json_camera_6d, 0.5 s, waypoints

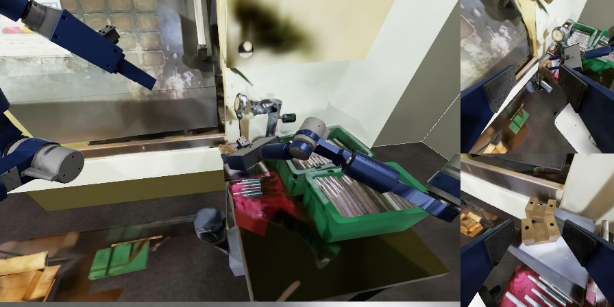R 8 -1 721, -51 2 86, 78 -41 47, 67. L -200 -168 442, 47 18 86, 74 44 -50, 59. Base. Head 0 41. Camera 588, 0 -75 -66
{"right": {"position": [0.008, -0.001, 0.721], "rotation": [-0.365, -0.910, -0.197, 0.781, -0.414, 0.467], "gripper": 0.067}, "left": {"position": [-0.200, -0.168, 0.442], "rotation": [0.473, -0.878, -0.074, 0.742, 0.442, -0.504], "gripper": 0.059}, "base": [0.000, 0.000, 0.000], "head": [0.000, 0.720]}

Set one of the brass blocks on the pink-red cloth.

{"right": {"position": [0.008, -0.001, 0.722], "rotation": [-0.368, -0.909, -0.198, 0.780, -0.417, 0.466], "gripper": 0.002}, "left": {"position": [-0.200, -0.168, 0.442], "rotation": [0.473, -0.878, -0.074, 0.742, 0.442, -0.504], "gripper": 0.058}, "base": [0.000, 0.000, 0.000], "head": [0.000, 0.718]}
